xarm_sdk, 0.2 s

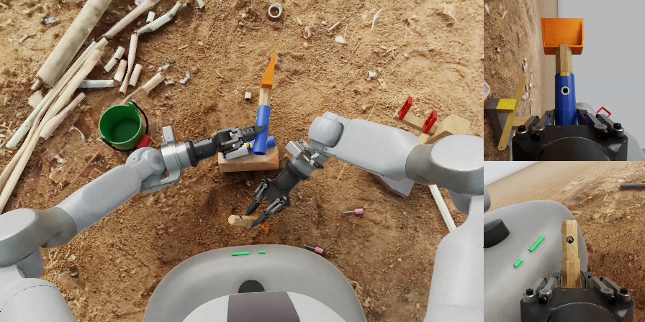R 270 3 203, -64 64 -42, 77 54 -34, 28. L 483 -30 290, 30 -95 0, 0 0 100, 32. Camera 148 25 1255, 26 0 -97, -2 -100 0
right.set_servo_cartesian([269.6, 3.4, 202.9, -141.2, -56.9, 90.8])
right.set_gripper_position(245)
left.set_servo_cartesian([483.3, -30.0, 289.7, 90.2, -0.1, 17.7])
left.set_gripper_position(280)

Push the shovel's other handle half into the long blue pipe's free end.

right.set_servo_cartesian([273.1, 8.4, 209.4, -132.9, -56.8, 79.4])
right.set_gripper_position(0)
left.set_servo_cartesian([483.1, -29.7, 290.0, 89.9, -0.1, 17.7])
left.set_gripper_position(0)
